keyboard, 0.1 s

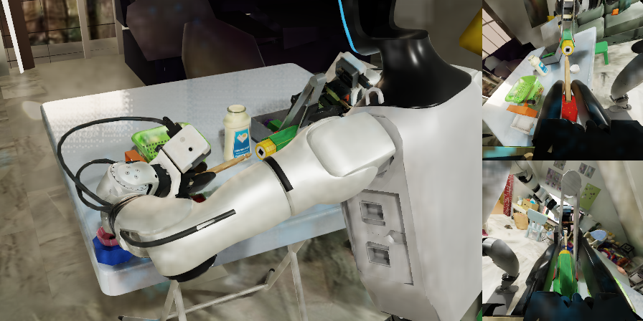R 105 378 847, -73 0 -68, -62 -42 66, 34. L -55 432 739, 58 32 75, 61 43 -66, 9. Camera 571, 0 48 87, 100 0 0

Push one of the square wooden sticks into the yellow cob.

R> x34 L> x9
